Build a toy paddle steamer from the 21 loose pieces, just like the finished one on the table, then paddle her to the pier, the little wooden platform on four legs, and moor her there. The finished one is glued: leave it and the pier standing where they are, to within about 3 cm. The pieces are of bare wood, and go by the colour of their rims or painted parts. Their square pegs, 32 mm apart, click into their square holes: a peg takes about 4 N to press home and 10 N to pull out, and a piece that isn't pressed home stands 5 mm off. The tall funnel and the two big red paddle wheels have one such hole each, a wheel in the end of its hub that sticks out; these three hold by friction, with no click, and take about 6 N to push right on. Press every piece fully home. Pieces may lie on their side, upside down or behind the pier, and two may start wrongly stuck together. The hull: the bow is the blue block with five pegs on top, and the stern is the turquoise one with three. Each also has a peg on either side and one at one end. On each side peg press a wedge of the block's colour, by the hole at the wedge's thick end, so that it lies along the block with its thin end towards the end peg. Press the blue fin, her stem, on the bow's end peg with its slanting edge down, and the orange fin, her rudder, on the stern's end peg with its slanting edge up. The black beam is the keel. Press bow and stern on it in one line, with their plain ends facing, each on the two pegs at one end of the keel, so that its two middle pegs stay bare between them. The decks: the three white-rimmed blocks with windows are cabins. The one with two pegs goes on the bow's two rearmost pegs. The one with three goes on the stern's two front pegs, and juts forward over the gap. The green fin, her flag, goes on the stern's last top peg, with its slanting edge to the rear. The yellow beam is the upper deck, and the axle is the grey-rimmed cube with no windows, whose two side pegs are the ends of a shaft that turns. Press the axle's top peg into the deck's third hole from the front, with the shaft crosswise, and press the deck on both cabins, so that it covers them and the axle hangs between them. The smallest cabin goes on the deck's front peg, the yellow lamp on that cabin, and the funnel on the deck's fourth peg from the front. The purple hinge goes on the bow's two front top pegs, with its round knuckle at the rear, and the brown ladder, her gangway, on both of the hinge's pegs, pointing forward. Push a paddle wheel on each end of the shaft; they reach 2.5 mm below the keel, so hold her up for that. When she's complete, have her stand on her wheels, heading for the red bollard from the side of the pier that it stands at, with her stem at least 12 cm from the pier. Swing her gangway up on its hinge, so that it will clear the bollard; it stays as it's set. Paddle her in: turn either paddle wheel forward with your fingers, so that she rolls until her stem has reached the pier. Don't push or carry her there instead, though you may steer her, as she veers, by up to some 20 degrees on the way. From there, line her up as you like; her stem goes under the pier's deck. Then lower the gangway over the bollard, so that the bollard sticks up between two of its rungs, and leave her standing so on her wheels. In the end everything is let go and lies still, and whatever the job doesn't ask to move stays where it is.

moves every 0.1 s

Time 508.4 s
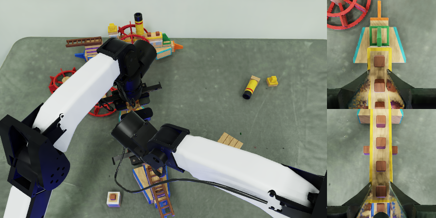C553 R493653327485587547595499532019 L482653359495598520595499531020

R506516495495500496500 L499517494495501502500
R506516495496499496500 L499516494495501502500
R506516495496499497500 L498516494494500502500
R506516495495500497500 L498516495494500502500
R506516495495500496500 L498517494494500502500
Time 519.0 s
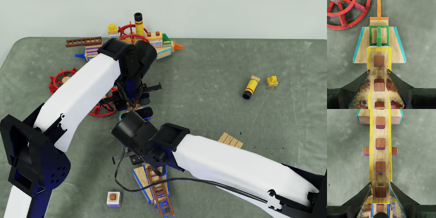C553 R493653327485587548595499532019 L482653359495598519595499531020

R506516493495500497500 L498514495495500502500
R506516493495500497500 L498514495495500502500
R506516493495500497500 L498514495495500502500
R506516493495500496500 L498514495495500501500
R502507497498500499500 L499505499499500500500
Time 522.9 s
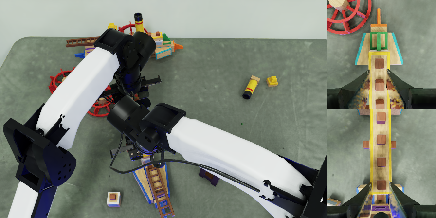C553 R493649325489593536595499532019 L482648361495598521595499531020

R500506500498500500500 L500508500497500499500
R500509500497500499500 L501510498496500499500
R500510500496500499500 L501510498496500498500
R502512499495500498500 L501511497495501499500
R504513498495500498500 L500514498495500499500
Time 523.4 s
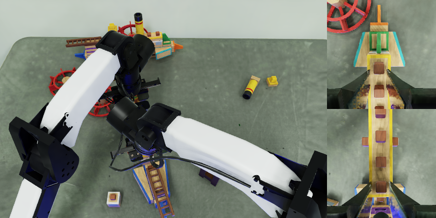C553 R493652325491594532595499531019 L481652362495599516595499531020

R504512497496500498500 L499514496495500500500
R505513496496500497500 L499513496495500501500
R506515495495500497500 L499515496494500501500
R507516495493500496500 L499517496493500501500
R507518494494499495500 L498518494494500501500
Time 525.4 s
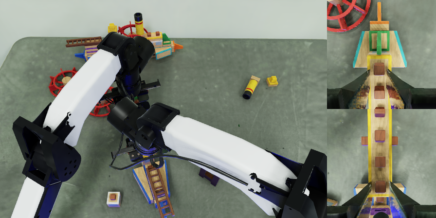C553 R494654325491595530595499531019 L481654362495599514595500531020

R505510496497499497500 L499510496497500501500
R505509496497500498500 L499510496497500501500
R505509496497500498500 L499510496496500501500
R505509496497500498500 L499510496496500501500
R505509496497500497500 L499510496496500501500
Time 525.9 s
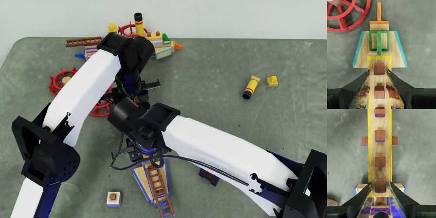C553 R494654325491595530595499531019 L481654362496599515595500531020

R505509496497500497500 L499510496497500501500
R505509496497500497500 L499510496497500501500
R505509496497500497500 L499510496496500501500
R505509496497500497500 L499510496496500501500
R505509496497500497500 L499510496496500501500
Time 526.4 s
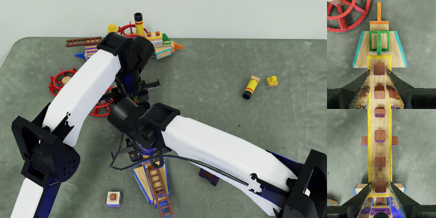C553 R494654325491595530595499531019 L481654362496599515595500531020

R505509496497500497500 L499510496497500501500
R505509496497500497500 L500510496497500501500
R505509496497500497500 L499510496496500501500
R505509496497500497500 L499510496496500501500
R505509496497500497500 L499510496496500501500
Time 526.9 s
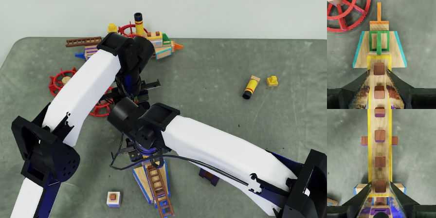C553 R494654325491595530595499531019 L481654362496599515595500531020

R505509496497500498500 L499510496496500501500
R505509496497500498500 L499510496497500501500
R505509496497500497500 L500510496497500501500
R505509496497500497500 L499510496496500501500
R502501498499500500500 L501501497499500500500
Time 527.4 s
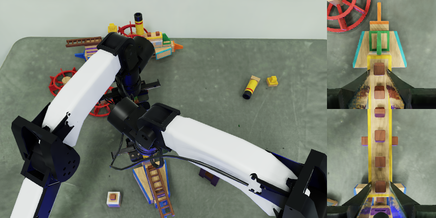C553 R494654325491595530595499531019 L481654362496599515595500531020

R498493501501500502500 L503492498501500499500
R498487501504500502500 L502486499503500500500
R499481501506500503500 L502480499506500501500
R499480501507500503500 L501481500506500501500
R497481503507500504500 L501482501506499500500
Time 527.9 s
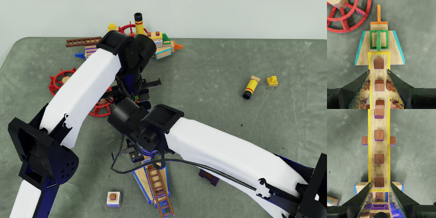C553 R494651324490594534595498532019 L482650361494598518595500530020

R497487504505500503500 L500488501504499500500
R497489504503500503500 L501491501503499499500
R497491503503500503500 L501492500
R497491503503500503500 L501492500
R497490504503500503500 L501492501
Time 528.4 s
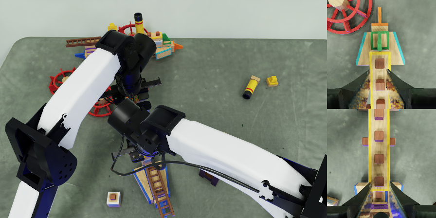C553 R494650324490593535595498532019 L481649361494598520595500530020

R497490504503500503500 L501493501
R497492503 L501494500
R498495502 L501495500
R499497501
hold
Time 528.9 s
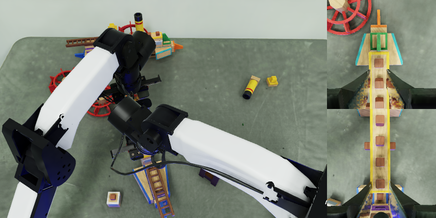C553 R494648325488592537595500532019 L482648361495598521595498531020

hold
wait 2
R501490503 L497491499500501499500
R502481506500502500500 L494481497500503497500
R511486517500505499534 L486474497501509492500
R519498525500508498534 L479470497502513488500
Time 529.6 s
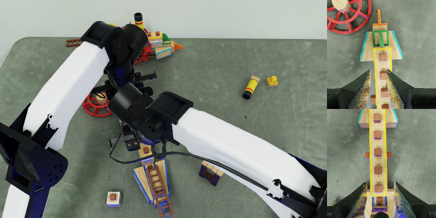C553 R495641330487591539596501529041 L478641360502598521596492526020

R524505530500510498521 L477470499505516486500
R523504529500510499500 L480475497507517486500
R523504529500510500500 L483478494509518487500
R524506529500510499500 L484478493511518487500
R524506528500510499500 L484480490513518488500
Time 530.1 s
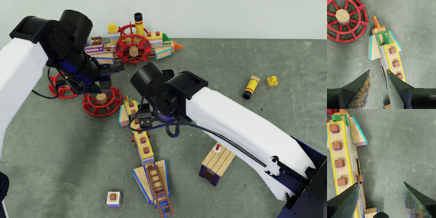C553 R505642343494591542599500515053 L467630357525593527596473505020

R525506528501510500500 L485482488515518489500
R526506527501509500500 L487484486517518491500
R526507527501509500500 L488485484518517492500
R526507526501509500500 L489487482519517493500
R527507525501510500500 L490488482519516493500
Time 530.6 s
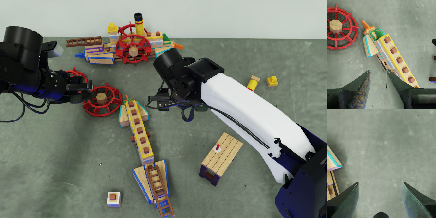C553 R518644356501590544600500499053 L458624347546579539588462473020

R528506524501510500500 L491490481520516494500
R529507524501509500500 L493491479521515495500
R530507523501509500500 L494493478522515497500
R530507522501509499500 L495494478522514498500
R531507521501509499500 L496497478522513498500
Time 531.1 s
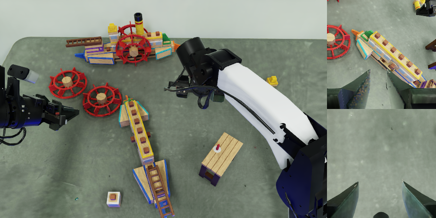C553 R532645367508588546599499484053 L453623335559564549579468447020

R531507520501509500500 L497498478522513499500
R533507520501510500500 L499498480520512500500
R533507519501509500500 L500498482518510500500
R533508517501509500500 L501499485516509500500
R533508517501509500500 L501500486515508501500
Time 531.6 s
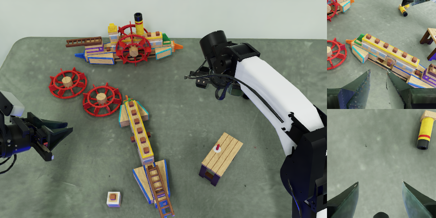C553 R548647375515587547596500471053 L452625326566551555570483431020

R533508516501509500500 L501500488514507501500
R534508515501509500500 L502500489512506501500
R533508513500509499500 L502499490511505500500
R532507512500508499500 L502499491510505500500
R529508509500507500500 L502499492509505500500
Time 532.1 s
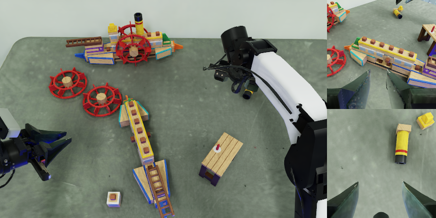C553 R563649382522586546591499459053 L452627321569544558566494425020

R527508508500506500500 L502499493508505501500
R522508508500505500500 L502498495506504500500
R520509507500505500500 L502497498504502500500
R518508505500505500500 L502497499503502499500
R516507505500504500500 L501497499503501499500
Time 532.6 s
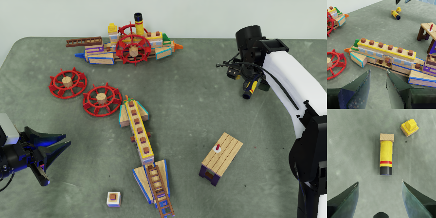C553 R573651385525586545588500452053 L452628320570542558565498424020

R510506503 L502497499
R508507503 L502497499
R508509503500502500500 L501498499
R507509503
R505511502
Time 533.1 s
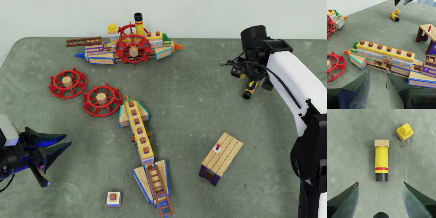C553 R576652386526585546586500450053 L452627319571540558564499423020

R504512502
R504511502
R504512502
R503513502
R502511501
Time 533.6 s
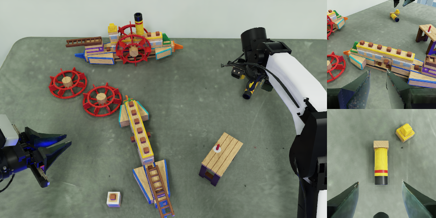C553 R577654387527585546586500449053 L452627319571540558564499423020

R502508500
R501507499
R501507499
R501507499
R501507499
R501506499
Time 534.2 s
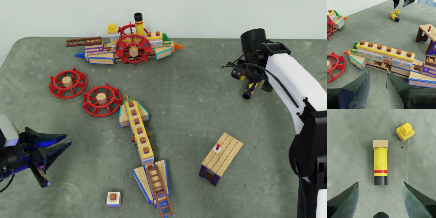C553 R578655388527585545586500449053 L452627319571540558564499423020

R500504499
hold
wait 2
R503509505
R506518509
R508523512
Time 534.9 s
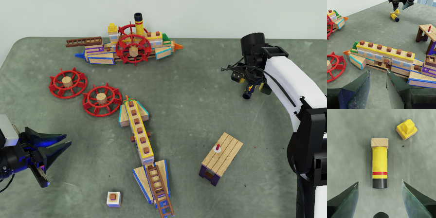C553 R579661389527586544586499449053 L452627319571540558564499423020

R507521513
R506518513
R505515513
R505512512
R504511510
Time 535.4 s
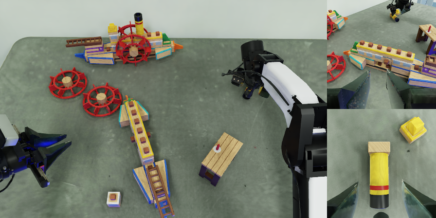C553 R582671394527586544586499449053 L452627319571540558564499423020

R502506506
R502504506
R502504507
R502504506
R502504504
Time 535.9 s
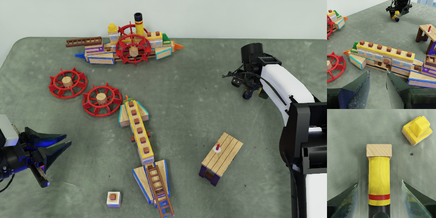C553 R583674396527586544586499449053 L452627319571540558564499423020

R501503505
R502503505
R502504505
R502504505
R501502504
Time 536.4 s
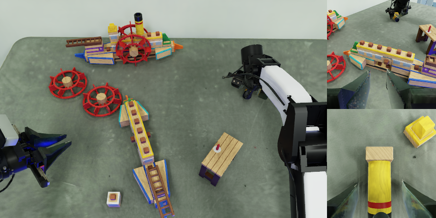C553 R584677397527586544586499449053 L452627319571540558564499423020

R500499502
R500497502
R500497502
R500497502
R500497502
R500498501
hold
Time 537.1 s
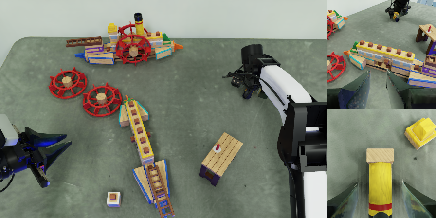C553 R584677398527585545586500449053 L452627319571540558564499423020

hold
hold
R500500500500501500460
R500500500500501500460
R500500500500501500461
R500501499499500500473
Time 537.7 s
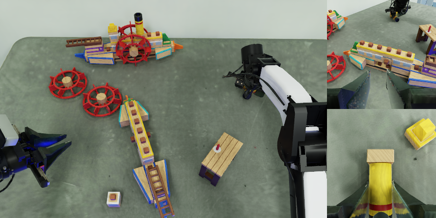C553 R584676398527585545586500449028 L452627319571540558564499423020

R500501499500500500473
R500501499500500500473
hold
hold
hold
hold
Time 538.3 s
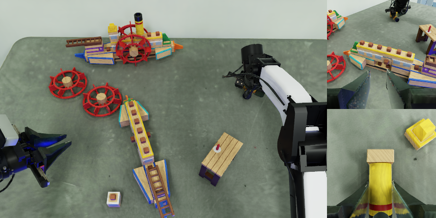C553 R584676398527585545586500449028 L452627319571540558564499423020

R500487500
R500474501
R489468501500501505490
R478470500501501509490
R466480496499501514490
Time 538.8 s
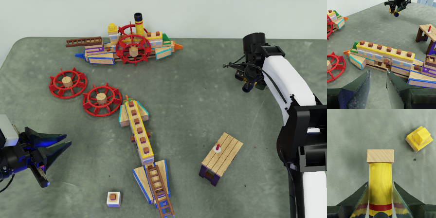C553 R580667398521587544585506448028 L452627319571540558564499423020

R460486494499501516490
R459490493499502517490
R461492492498502517490
R461488493498502517490
R461486492498503516490
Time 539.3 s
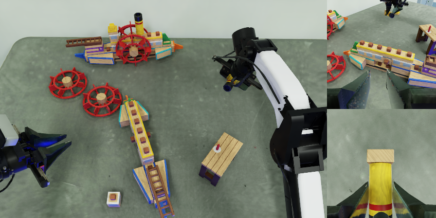C553 R563664395501591541581523446028 L452627319571540558564499423020

R461488490497503516490
R461489489496503516490
R462487489496503516490
R463486488495503516490
R463486485494503516490
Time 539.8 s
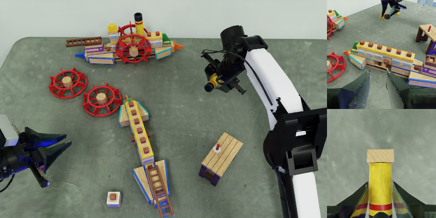C553 R544660389479592533569538438028 L452627319571540558564499423020

R463486485494503516490
R464487484493503515490
R464487483492503515490
R465485481491503514490
R465483481491503514490
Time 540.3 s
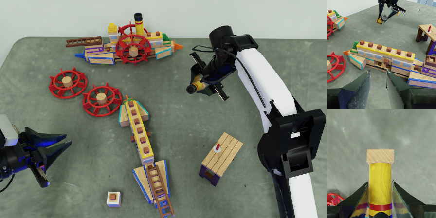C553 R528657381460589523556544430028 L452627319571540558564499423020

R466482481491502514490
R466482480490502514490
R467481479489503514490
R468481478488503513490
R469481476487502513490
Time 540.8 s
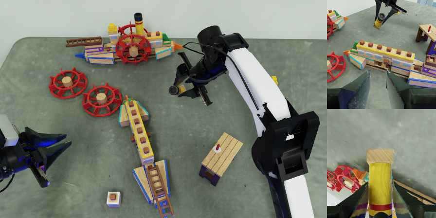C553 R513651372443582510544541420028 L452627319571540558564499423020

R470480476487502513490
R470480475486502512490
R470479474486502512490
R471479473485501512490
R472478474484501512490
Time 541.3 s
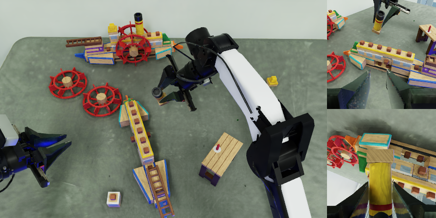C553 R501644363431572497535531412028 L452627319571540558564499423020

R475478474484501510490
R476479474484501510490
R479482476485500509490
R480481478486500508490
R483483480487500507490
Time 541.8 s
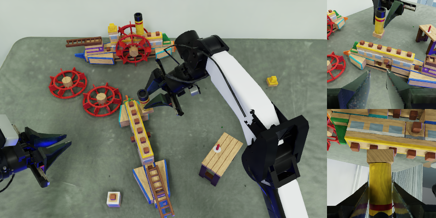C553 R491638353422560483531514406028 L452627319571540558564499423020

R484484481488500506490
R486488484489499506490
R487490486490499506490
R492493491493499504490
R495500496496500502490
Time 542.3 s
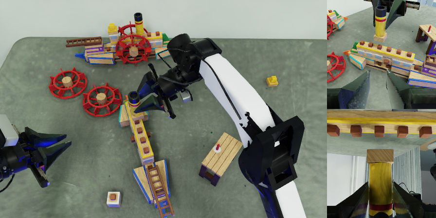C553 R485634347418552475531502405028 L452627319571540558564499423020

R497503498
R497503499
R497500499
R497500499
R497500498
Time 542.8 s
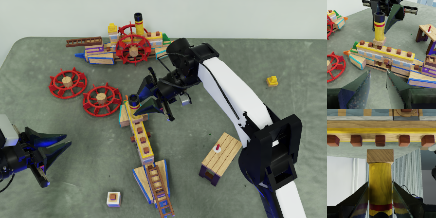C553 R484638347418552475530501405028 L452627319571540558564499423020

R497500498
R497502498
R497499498
R498496498
R498494498
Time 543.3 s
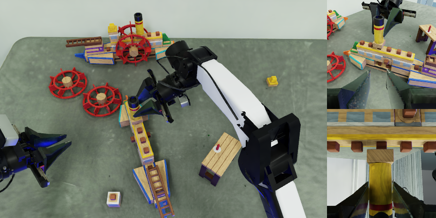C553 R484640347418552475530501405028 L452627319571540558564499423020

R498494498
R499494498
R499495497
R499496498
R499497498
R499497499
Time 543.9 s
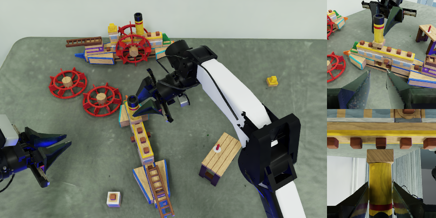C553 R483639347418551474531501405028 L452627319571540558564499423020

hold
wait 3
R501502500500499500490
R502505500499499500490
R502508500
R502511501
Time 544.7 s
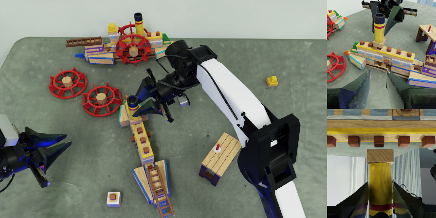C553 R483639346418550473531500405028 L452627319571540558564499423020

R502511501
R501509502
R501506502
R501506502
R501506502
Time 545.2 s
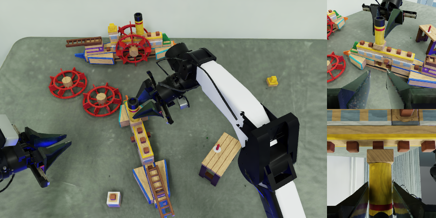C553 R483641346417549472532499405028 L452627319571540558564499423020

R502506502
R502506502
R502506502
R501505502
R501505502
R501505502
R501505502
R501504502
R501504502
R501504502
R501504501
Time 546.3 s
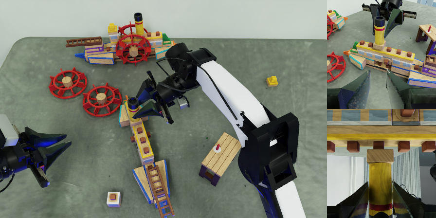C553 R483641346417549472532500405028 L452627319571540558564499423020

R501504501
R501504501
R501504501
R501504501
R501503501
R501503501
R501503501
R501503501
R501503501
R501503501
R501499501
R501495501
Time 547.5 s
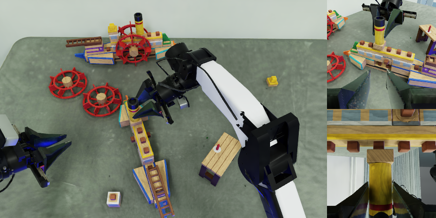C553 R483641346418550473532500405028 L452627319571540558564499423020

R502494502
R502493502
R502493500
R501492499498499503490
R500493499499499504490
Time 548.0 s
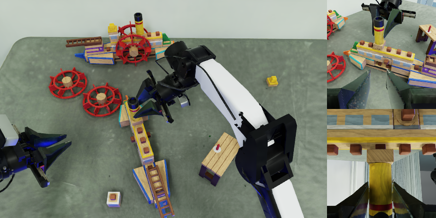C553 R484641347419552473531500405028 L452627319571540558564499423020

R500494499499499504490
R500495499499500503490
R500497499499500503490
R500498499499500503490
R499494499499500504490
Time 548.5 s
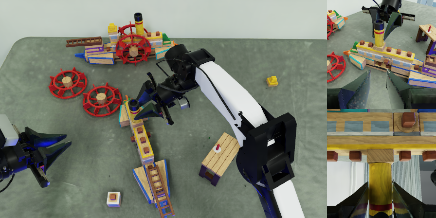C553 R484643347419552473532500405028 L452627319571540558564499423020

R500493499499500503490
R500492499499500503490
R500493499498500503490
R500493499498500503490
R500492499498500503490
R500493499498500503490
R500493499499500503490
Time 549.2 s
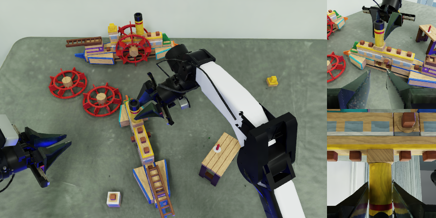C553 R484643347419552473531500405028 L452627319571540558564499423020

R499493499
R498494499
R498494499
R498494499
R498495499
R499495499
R499495499
R499495499
R499496499
R499496499
R499496499
R499496499
R499496499
R499496499
R498496498
R499497499
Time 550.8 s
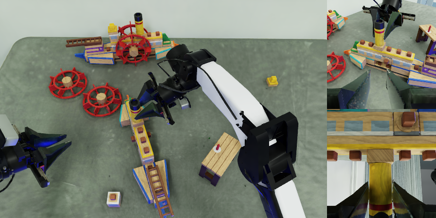C553 R484643347418551473531500405028 L452627319571540558564499423020

R499497499
R499498499
R498498499
R499499499
hold
